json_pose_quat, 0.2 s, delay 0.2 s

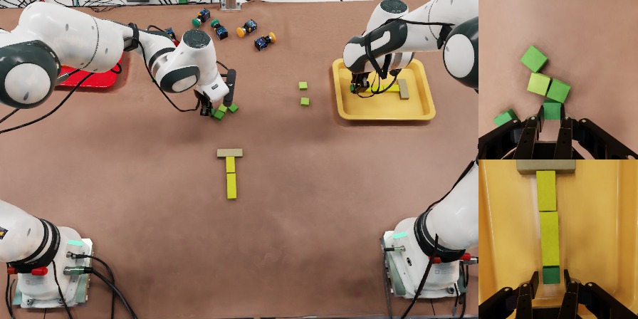R 544 -436 25, 0 -3 -100, -100 5 0, 44. L 461 88 14, 0 0 -100, -99 13 0, 27. Camera -179 -14 1016, 41 0 -91, -2 -100 -1
{"right": {"position": [0.544, -0.436, 0.025], "rotation": [0.011, 0.690, -0.724, 0.008], "gripper": 0.044}, "left": {"position": [0.461, 0.088, 0.014], "rotation": [0.001, 0.661, -0.750, 0.001], "gripper": 0.027}}

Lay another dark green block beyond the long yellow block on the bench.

{"right": {"position": [0.543, -0.413, 0.059], "rotation": [0.016, 0.746, -0.666, 0.003]}, "left": {"position": [0.448, 0.091, 0.037], "rotation": [0.004, 0.664, -0.748, -0.008], "gripper": 0.000}}
